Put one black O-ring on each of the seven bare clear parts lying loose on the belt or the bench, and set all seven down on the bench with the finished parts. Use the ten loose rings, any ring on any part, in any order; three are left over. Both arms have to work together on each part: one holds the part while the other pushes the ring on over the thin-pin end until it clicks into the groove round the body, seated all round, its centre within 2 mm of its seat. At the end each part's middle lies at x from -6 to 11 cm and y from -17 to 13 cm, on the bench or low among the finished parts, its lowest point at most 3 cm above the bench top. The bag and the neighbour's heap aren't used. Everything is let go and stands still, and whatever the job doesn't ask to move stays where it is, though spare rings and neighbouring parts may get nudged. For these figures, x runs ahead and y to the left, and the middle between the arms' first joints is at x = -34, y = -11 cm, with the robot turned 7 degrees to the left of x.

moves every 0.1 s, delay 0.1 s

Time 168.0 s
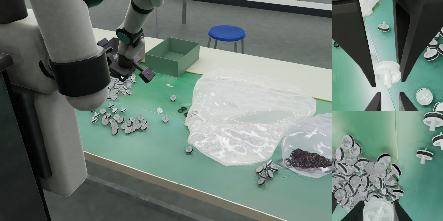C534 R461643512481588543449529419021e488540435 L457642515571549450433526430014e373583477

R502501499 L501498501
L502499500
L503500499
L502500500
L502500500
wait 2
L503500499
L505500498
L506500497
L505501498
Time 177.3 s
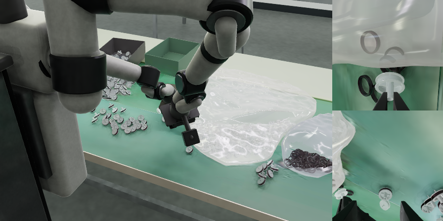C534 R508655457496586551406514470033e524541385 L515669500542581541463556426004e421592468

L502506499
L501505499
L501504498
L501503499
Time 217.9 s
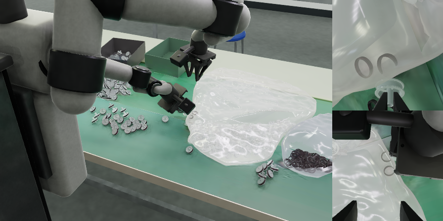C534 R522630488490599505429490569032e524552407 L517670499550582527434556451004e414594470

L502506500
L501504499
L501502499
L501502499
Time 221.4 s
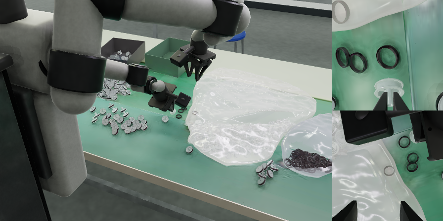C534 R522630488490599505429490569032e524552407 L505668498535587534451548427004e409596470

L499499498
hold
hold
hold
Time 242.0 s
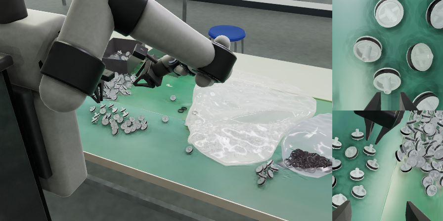C534 R472639502422556529516473595041e524577407 L437664512531594485454501411014e357577471

L506467490501501501500
L508471486501502501500
L507473487501502502500
L506476488
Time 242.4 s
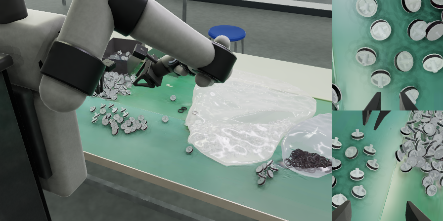C534 R472639502422556529516473595041e524577407 L440653507528595486451502413014e356570471

L507478488500501501500
L506481488500501502500
L505483488500502502500
L504489493
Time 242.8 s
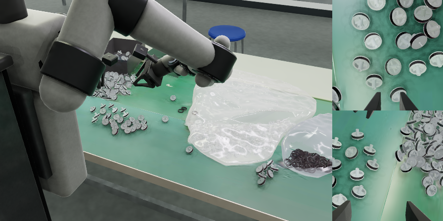C534 R472639502422556529516473595041e524577407 L442645503526596486449501414014e355566471

L503491495
L502492494500500501500
L503490492
L503491494500501501500
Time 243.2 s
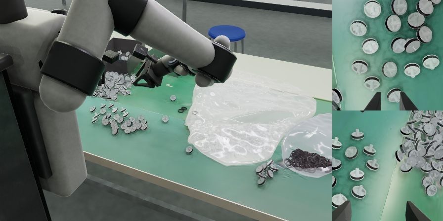C534 R472639502422556529516473595041e524577407 L443643501525596487449502414014e355564471

L501493495
L502494495
L502495496500501500500
L501496496
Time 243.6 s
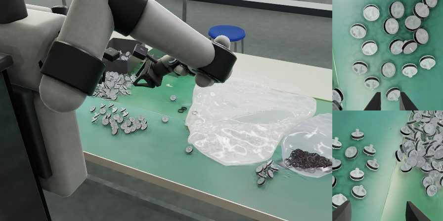C534 R472639502422556529516473595041e524577407 L444640500524596487448502415014e356563471

L501496496500501501500
L501495496
L502495497
L501497498
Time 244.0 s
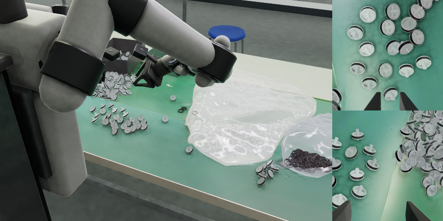C534 R472639502422556529516473595041e524577407 L444639499523596487447501415014e356562471

L501499498
L501499498
L501499498
hold
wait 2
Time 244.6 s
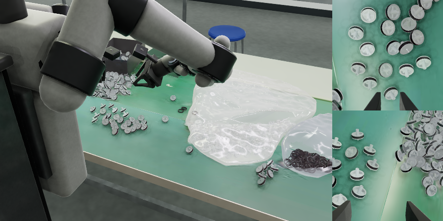C534 R472639502422556529516473595041e524577407 L444639499523596487447501415014e356562471

hold
hold
hold
hold
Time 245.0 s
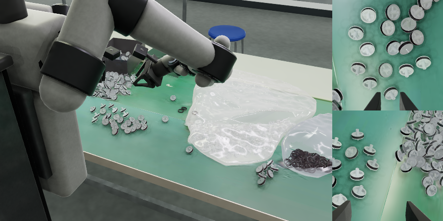C534 R472639502422556529516473595041e524577407 L444638499523596487447501415014e356562471

hold
hold
hold
hold
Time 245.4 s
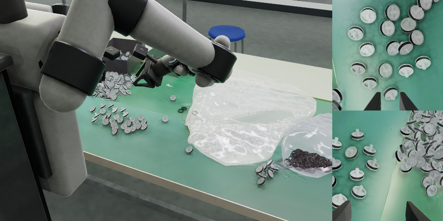C534 R472639502422556529516473595041e524577407 L444638499523596487447501415014e356562471

done
